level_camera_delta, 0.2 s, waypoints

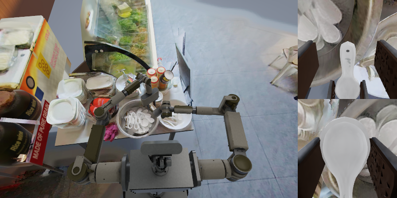R 51 1219 600, -15 97 20, -80 0 -60, 37. L 2 1194 663, 8 99 -11, 80 0 60, 52. Camera 1385, -1 85 52, 100 2 0

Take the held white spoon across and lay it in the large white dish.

R515503505500500500463 L469473501500500500499
